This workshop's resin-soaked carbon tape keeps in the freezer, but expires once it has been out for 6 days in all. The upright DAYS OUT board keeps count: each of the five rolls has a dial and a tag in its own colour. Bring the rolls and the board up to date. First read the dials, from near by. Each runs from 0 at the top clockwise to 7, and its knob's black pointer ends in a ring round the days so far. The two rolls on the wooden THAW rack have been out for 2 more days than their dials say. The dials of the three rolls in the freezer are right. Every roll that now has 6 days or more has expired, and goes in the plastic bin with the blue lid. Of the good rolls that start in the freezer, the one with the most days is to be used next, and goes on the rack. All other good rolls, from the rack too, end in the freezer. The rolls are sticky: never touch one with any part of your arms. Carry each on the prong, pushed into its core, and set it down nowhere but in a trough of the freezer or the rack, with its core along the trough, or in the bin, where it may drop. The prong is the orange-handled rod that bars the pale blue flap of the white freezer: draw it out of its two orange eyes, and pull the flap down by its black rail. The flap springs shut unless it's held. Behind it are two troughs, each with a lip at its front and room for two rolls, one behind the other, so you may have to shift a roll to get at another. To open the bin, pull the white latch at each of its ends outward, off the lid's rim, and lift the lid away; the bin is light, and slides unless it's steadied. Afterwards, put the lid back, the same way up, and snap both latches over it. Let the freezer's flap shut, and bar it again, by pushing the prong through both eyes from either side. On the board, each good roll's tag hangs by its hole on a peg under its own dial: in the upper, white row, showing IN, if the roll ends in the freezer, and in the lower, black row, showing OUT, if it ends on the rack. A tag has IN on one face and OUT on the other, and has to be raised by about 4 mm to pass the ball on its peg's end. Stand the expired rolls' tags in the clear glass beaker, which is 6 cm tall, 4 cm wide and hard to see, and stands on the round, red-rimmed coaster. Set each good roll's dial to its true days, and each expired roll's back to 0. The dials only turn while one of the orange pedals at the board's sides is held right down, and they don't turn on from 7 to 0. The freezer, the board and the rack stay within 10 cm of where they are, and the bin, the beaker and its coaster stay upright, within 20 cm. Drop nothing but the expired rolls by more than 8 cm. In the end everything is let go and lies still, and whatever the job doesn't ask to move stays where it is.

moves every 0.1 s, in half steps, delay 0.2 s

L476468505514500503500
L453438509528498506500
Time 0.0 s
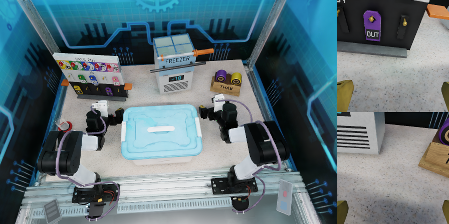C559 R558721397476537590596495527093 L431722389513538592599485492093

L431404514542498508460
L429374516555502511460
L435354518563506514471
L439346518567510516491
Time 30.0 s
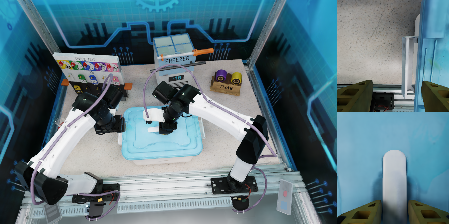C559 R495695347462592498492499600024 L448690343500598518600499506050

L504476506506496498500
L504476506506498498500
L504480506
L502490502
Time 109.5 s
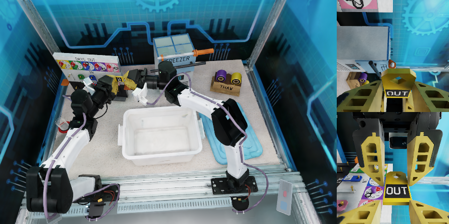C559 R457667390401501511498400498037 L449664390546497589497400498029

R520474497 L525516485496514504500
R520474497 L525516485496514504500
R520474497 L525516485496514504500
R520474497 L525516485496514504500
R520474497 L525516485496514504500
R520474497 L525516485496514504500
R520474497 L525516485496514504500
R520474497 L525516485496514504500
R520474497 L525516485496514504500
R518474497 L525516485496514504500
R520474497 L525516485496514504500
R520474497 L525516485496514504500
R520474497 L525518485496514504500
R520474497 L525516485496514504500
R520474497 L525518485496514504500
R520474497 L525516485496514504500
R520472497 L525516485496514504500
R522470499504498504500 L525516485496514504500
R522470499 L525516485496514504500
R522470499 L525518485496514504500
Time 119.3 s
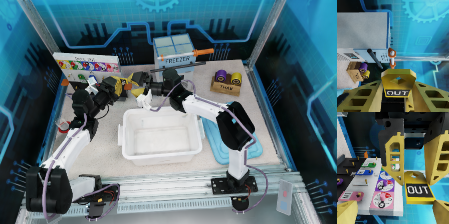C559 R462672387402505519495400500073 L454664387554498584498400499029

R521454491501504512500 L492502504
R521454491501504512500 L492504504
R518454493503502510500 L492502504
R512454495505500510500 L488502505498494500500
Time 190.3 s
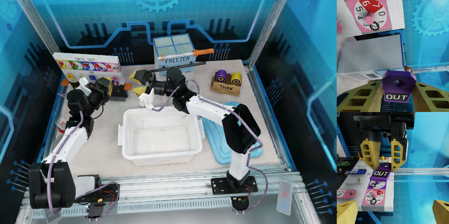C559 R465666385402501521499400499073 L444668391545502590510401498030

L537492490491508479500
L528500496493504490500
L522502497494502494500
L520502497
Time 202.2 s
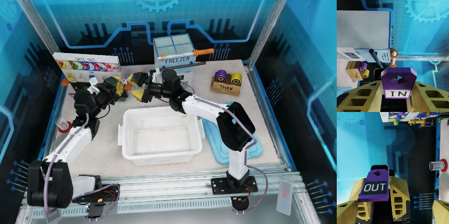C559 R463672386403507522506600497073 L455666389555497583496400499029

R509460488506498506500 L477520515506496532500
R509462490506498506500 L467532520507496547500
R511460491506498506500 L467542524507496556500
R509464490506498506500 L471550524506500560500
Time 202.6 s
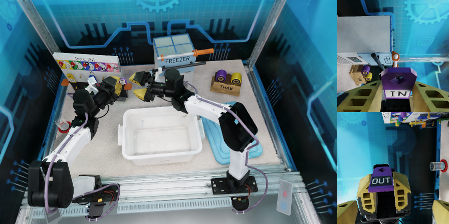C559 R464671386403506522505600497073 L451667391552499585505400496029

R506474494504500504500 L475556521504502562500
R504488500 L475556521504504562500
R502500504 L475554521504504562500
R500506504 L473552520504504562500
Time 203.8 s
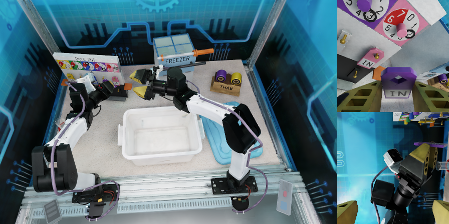C559 R465665385402502521502600501073 L435687400535527590578439488029

R498504502 L454548527506494564500
R498504502 L452546527506494562500
R498504502 L454540527508496563500
R498504502 L456532526511496559500
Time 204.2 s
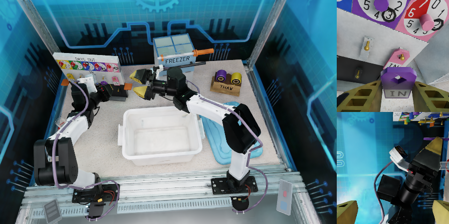C559 R465665385402502521502600500073 L429694404525534591592463489029

R500504502 L458528526511496555500
R498504502 L468524530509496545500
R500504502 L476522533506498534500
R500504502 L482514527505498524500
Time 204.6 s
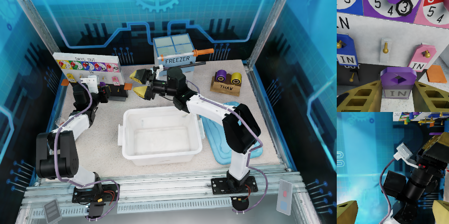C559 R465665385402502521502600500073 L424699407515535592599487489029

R500504502 L490500527505500516500
R500504502 L494486530507500512500
L496486534508500508500
R498504500 L498492530506500506500
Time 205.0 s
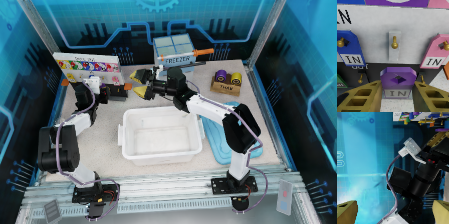C559 R465665385402502521502600500073 L422702410511537592599495490029

L502498528504500504500
L504496528
L504494526
L503494520
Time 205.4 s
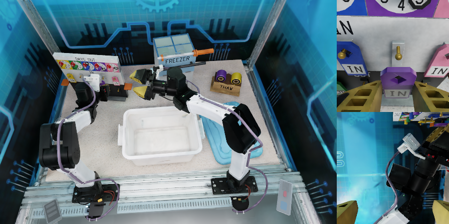C559 R465665385402502521502600500073 L421702413510536593599496491029

L501496514
L503496512
L503496512
L503496512
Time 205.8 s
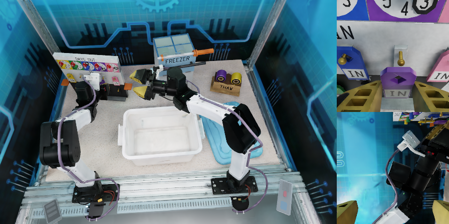C559 R465665385402502521502600500073 L421702414510536593600496491029

L503498510
L504498506
L504498502
L504498500
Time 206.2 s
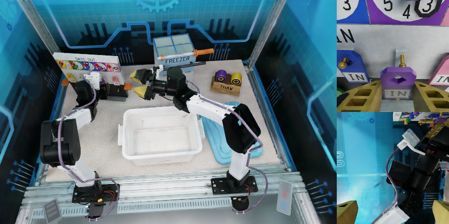C559 R465665385402502521502600500073 L421702415509535593600497491029

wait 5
L502500502
L502500504
L504500506
L502502508
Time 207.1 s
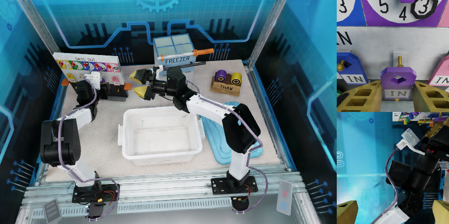C559 R465666385402502521503600500073 L421701415510535593600498491029

L502504508
L502506506498502500500
L502506506
L502506506
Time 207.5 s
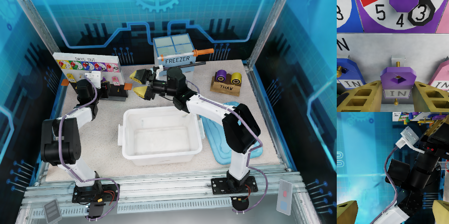C559 R465666385402502521503600500073 L422701417510534593600498490029

L502504504
L502504502
hold
hold
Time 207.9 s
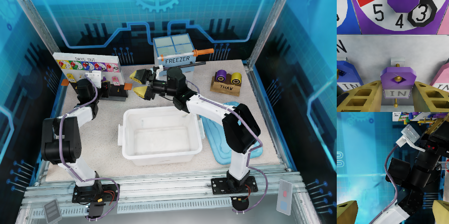C559 R465666385402502521503600500073 L422701418510534593599498490029

hold
hold
hold
hold
L498504498
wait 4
L502504504
L502504508
L501504512
L501504514
L502506508
L502508502
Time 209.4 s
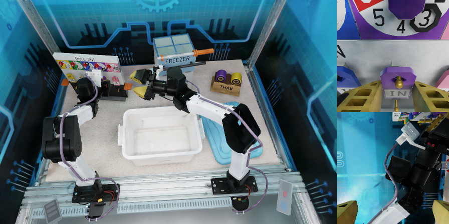C559 R465666385402502521503600500073 L422701420510534594599498490029

L502510498
L502512498
L502514498
L502512498
L502510498498500500515
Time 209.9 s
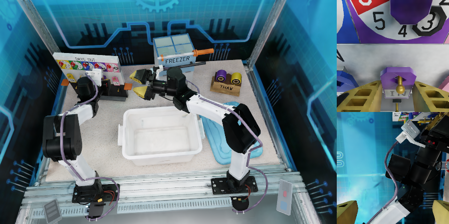C559 R465666385402502521503600500073 L422701420510534593599498490029

L502508498498500500515
L502506498498500500510
L502506498
L502506498
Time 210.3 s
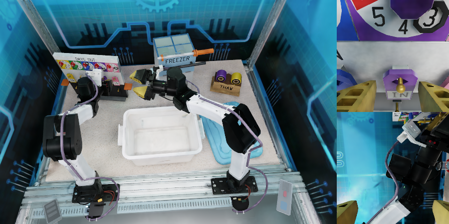C559 R465666385402502521503600500073 L422702420510535593599498490043

L502506498
L502506498
L500506498
L497498480
L494492462
L485482443
L478466431502500502500
L458446435506502502500
L441448442
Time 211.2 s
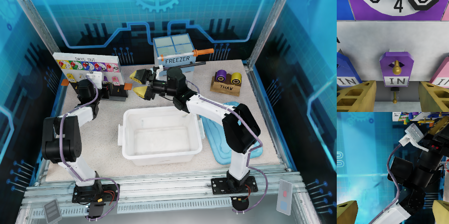C559 R465666385402503521503600500073 L422702415510537592599498490043

L445464455
L461484480
L478496499496506498500
L483496513
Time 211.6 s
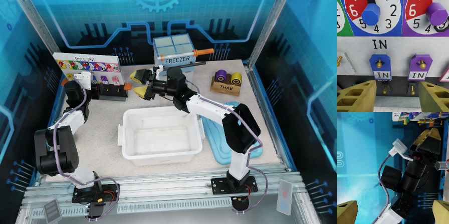C559 R465666385402503521503600500073 L411695410507534594600500493043

L481490523
L483492517
L487492513
L491492514
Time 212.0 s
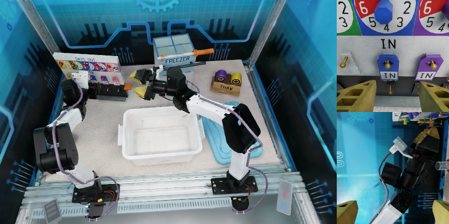C559 R465666385402503521503600500073 L409696412508535593600499492043

L493492518
L493494518502500500500
L493494518
L493492516
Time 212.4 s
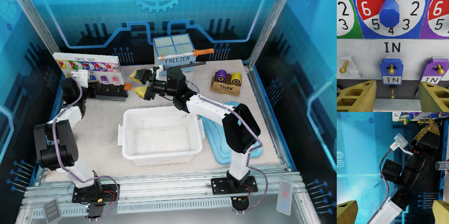C559 R465666385402503521503600500073 L409697415509536593600499491043

L493486514
L494482508
L494482506
L494482506
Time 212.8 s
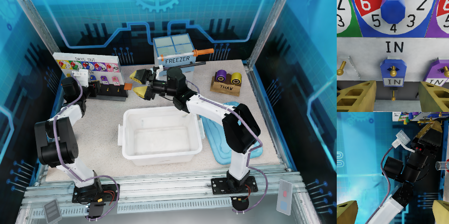C559 R465666385402503521503600500073 L408698416509537593600499491043

L494482506
L496484504
L496490502
L496494500
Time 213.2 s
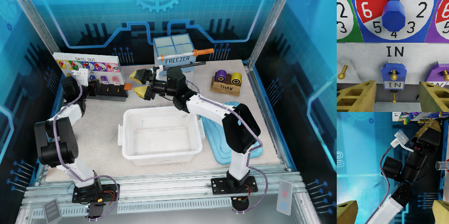C559 R465666385402503521503600500073 L408697417509536593600499491043

L498494500
L498496500
L498496500
L498496500
L498496500
L498496500
L500496500
L502496500
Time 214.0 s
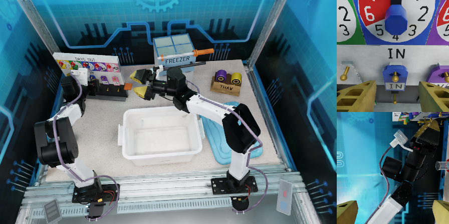C559 R465666385402503521503600500073 L408697417508535593600499492043

L502496500
hold
L502498506
L501500514
L501502512
L501510514
L503516514
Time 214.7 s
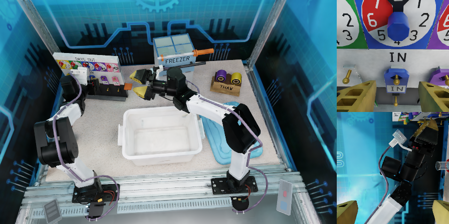C559 R465666385402503521503600500073 L407695418508534594600499492043

L503514516
L505512516
L505512518
L505512516
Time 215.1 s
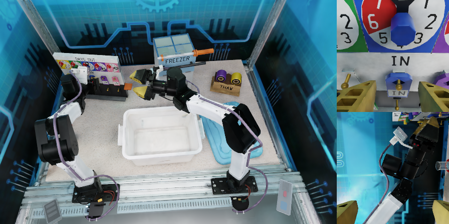C559 R465666385402503521503600500073 L407696419508535593600499492043

L505510512
L506508506
L506508506
L506508506
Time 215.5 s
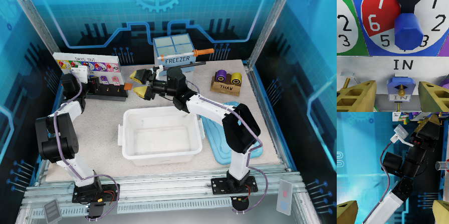C559 R465666385402503521503600500073 L407697421508535593600499492043

L506508504
L504508504
L504504502498500498481
L504504502498500498481
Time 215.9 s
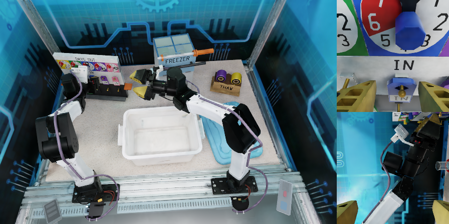C559 R465666385402503521503600500073 L406697421508535593600499492043

L502502500500498500489
L498504500498498500492
L498504500498498500492
L498504498498498498492
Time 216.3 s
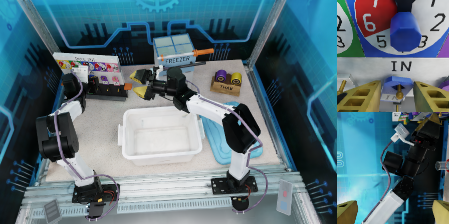C559 R465666385402503521503600500073 L407697421509535593600499491032

L498504498
hold
hold
hold
L500500498
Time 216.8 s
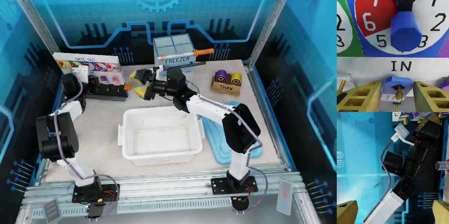C559 R465666385402503521503600500073 L407697421509535593600498491032

L500498498
L500496498
L502492498
L502494498
L502494498
L502494498
L502494498
L502494494
L500494492
L499494490
L499492488
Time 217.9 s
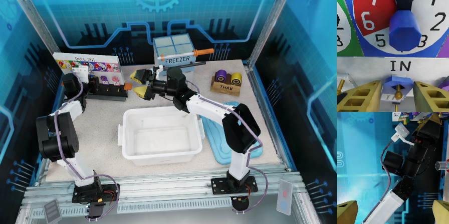C559 R465666385402503521503600500073 L407698421509535593600498492032

L499492482
L497492476
L497492476
L500494470
L500502468
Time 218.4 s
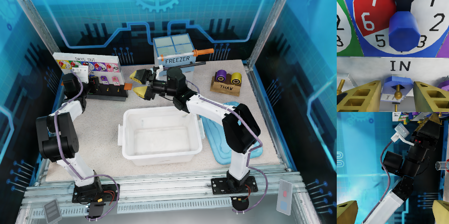C559 R465666385402503521503600500073 L408697421509535593600498492032

L500506468
L500504474
L501500478
L499498480
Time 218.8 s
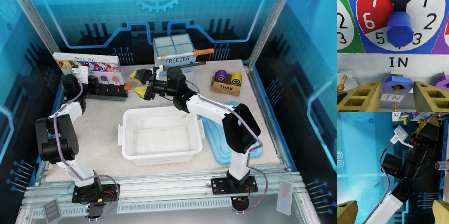C559 R465666385402503521503600500073 L408697419508535593600498492032

L499498480
L499498480
L501498484
L500498492
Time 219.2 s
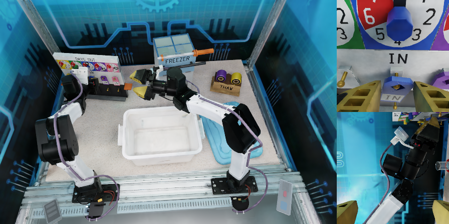C559 R465666385402503521503600500073 L408697418508535593600498492032

L500504496
L500506498
L502506498
L502504498
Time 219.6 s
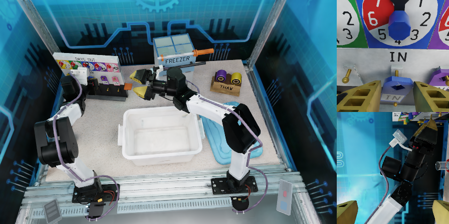C559 R465666385402503521503600500073 L407696417508535593600498492032

L502504500
hold
hold
hold
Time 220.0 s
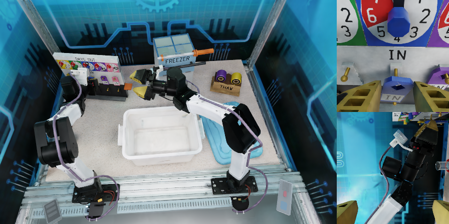C559 R465666385402503521503600500073 L408696417509535593600498492032

L493500478
L486500457
L465498440498492502490
L452490437496488502490
L459490454496490502490
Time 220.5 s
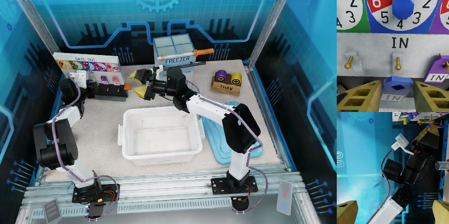C559 R465666385402503521503600500073 L405698411507537593600497493032

L455498453492488500490
L451510449488488499490
L453514449488486499490
L447512447488486499490
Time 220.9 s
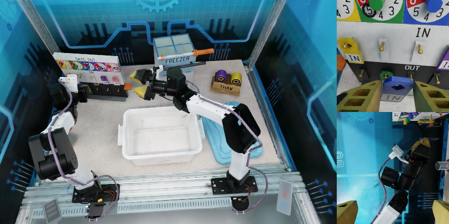C559 R465666385402503521503600500073 L396696403500539592600498501032

L447510445488486497490
L451510449488486497490
L449510447488486497490
L451512445486486497490
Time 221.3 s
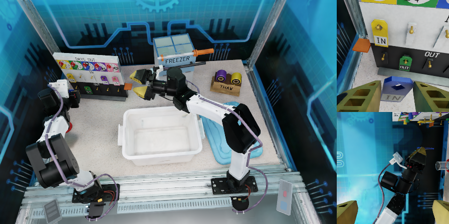C559 R465666385402503521503600500073 L386696394491543590599498511032

L453514449486488497490
L451514445486486497490
L453514447486488497490
L457508453488488497490
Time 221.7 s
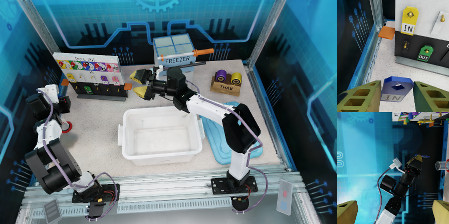C559 R465666385402503521503600500073 L377697385483548586598498520032

L462510460490490499490
L470510468492494500490
L477506477496496500490
L485510485
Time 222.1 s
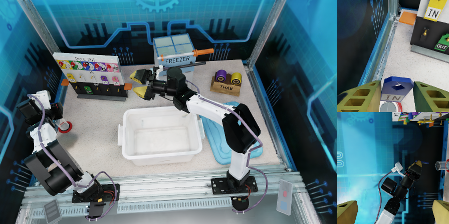C559 R465666385402503521503600500073 L369700378477554581596498528032

L494516494498500500490
L498522498
L498518500
L496514504
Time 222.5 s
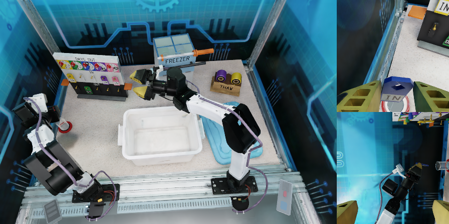C559 R465666385402503521503600500073 L367702375476555580595498530032

L494514506
L496518508
L493520510
L491516512
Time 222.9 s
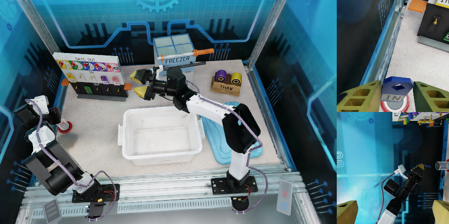C559 R465666385402503521503600500073 L368705374477556579595498530032

L491510512
L491506512
L491504512
L493504510
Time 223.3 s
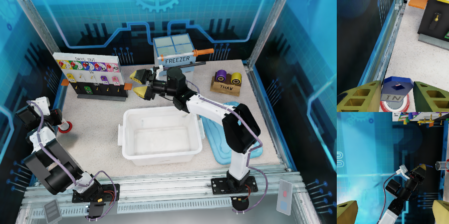C559 R465666385402503521503600500073 L368706374477556579595498530032

L493506510
L494506508
L496502506
L498498504
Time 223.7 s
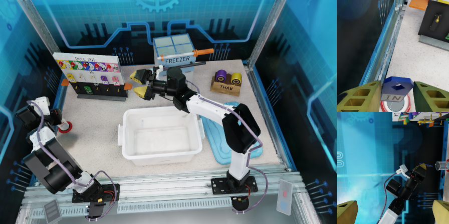C559 R465666385402503521503600500073 L367707375476556580596498529032

hold
hold
hold
hold
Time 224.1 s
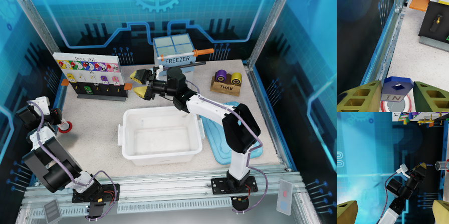C559 R465666385402503521503600500073 L367707375476555580596499529032

L500506498502498492490
L502512496503496486490
L502516496505494478490
L504520496506494474490
L504520496508494472490
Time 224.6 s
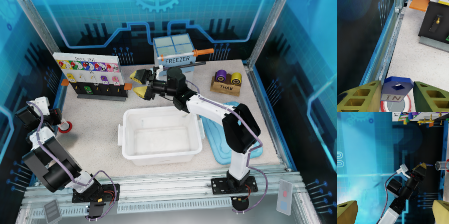C559 R465666385402503521503600500073 L367707375478555581595495530032

L504518496508494470490
L506512498507494478490
L506506500505496484490
L506502500505498490490
